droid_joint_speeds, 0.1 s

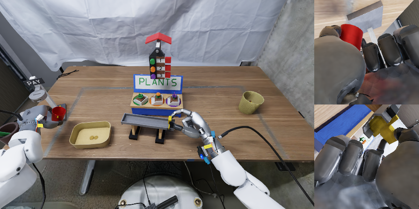R joints -76 -31 -21 -95 -7 33 -12, 408 -28 136, 18 95 -26, -98 18 1, 19, tips -67 -151 218, -67 -179 219, -31 -144 124, -10 -148 122, 4 -150 110. L joints 90 43 -4 -120 42 43 4, 440 498 86, 42 12 -90, 54 77 35, 44, tips -55 135 228, -54 191 229, -23 143 133, -4 147 129, 10 155 118. Camera 42 15 612, 69 3 -73, 3 -100 -1

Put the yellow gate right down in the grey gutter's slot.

[0.00, 0.00, 0.00, 0.00, 0.00, 0.00, 0.00, 1.00, 0.000, 0.000, 0.000, 0.000, 0.000, 0.000, 0.000, 0.000, 0.000, 0.000, 0.000, 0.000, 0.000, 0.000, 0.000, -0.25, -0.37, -0.19, 0.22, -0.42, -0.17, 0.10, 1.00, 0.000, 0.000, 0.000, 0.000, 0.000, 0.000, 0.000, 0.000, 0.000, 0.000, 0.000, 0.000, 0.000, 0.000, 0.000]
